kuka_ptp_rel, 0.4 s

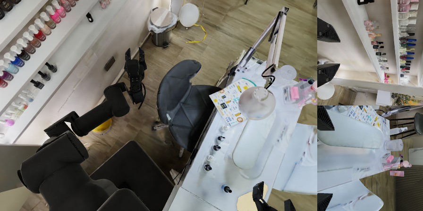R joints 3 -19 -20 -140 -3 77 37, 485 -331 210, 80 22 -56, 27 -96 0, 108. L joints 12 26 3 -120 39 16 68, 435 513 194, 55 81 -21, 82 -57 0, 43. Camera 223 78 977, 15 19 -97, 77 -64 0

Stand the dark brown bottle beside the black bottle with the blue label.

L: PTP_REL {A1 -0.50, A2 -0.74, A3 6.50, A4 3.70, A5 0.89, A6 0.16, A7 -2.33}
L: GRIP(43.9)
